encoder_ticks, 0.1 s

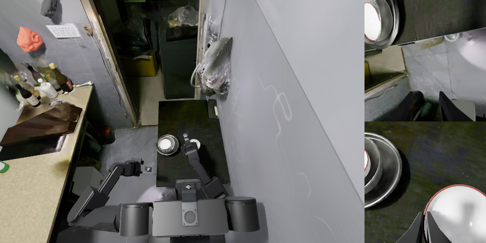R joints -18 -3 30 -97 6 -14 76, 470 -29 117, 64 8 -77, 24 -96 11, 5. L joints 13 -55 -21 115 11 -62 -41, 347 265 129, 43 -27 -86, -86 16 -48, 30. Camera -101 25 1278, 55 -2 -83, -4 -100 -1
1848,2018,2385,948,2113,1894,2915,5,2196,1426,1812,3354,2176,1346,1576,30

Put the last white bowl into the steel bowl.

1831,2001,2401,979,2089,1919,2908,0,2196,1426,1812,3354,2176,1346,1576,30
